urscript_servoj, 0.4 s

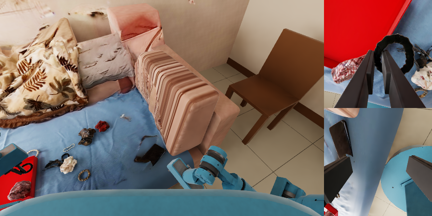R joints -76 87 38 -114 4 100 102, 310 -79 120, 32 18 -93, -68 -64 -36, 72. L joints -96 -71 72 -96 -18 107 -38, 350 680 83, 1 -1 -100, 79 -61 1, 10. Torso joints 115. Base. Camera 60 -1 859, 68 -1 -74, -1 -100 1
servoj([-1.3328, 1.5136, 0.6719, -1.9929, 0.0784, 1.7493, 1.7744]) # right
rq_move(0) # right
servoj([-1.6757, -1.2344, 1.2632, -1.6835, -0.3075, 1.8709, -0.6570]) # left
rq_move(220) # left
set_torso([0.115])
set_base([0.000, 0.000, 0.0000])

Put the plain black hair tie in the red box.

servoj([-1.6298, -1.1544, 1.1960, -1.4839, -0.3670, 1.6813, -0.5452]) # left
rq_move(234) # left
set_base([0.000, 0.000, 0.0013])
